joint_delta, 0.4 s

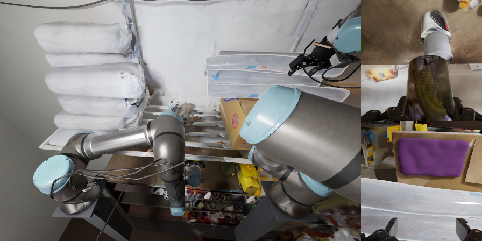R joints 44 -127 111 -96 -70 -42, 374 -526 982, 48 -1 -88, 1 100 -1, 87. L joints 2 -14 101 -189 -37 -75, 368 -91 312, 81 -9 -58, 11 99 0, 69. Camera -254 2 1236, 76 2 -65, 2 -100 -1

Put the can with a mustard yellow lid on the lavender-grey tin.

R500500500500500500501 L584567388573502465459
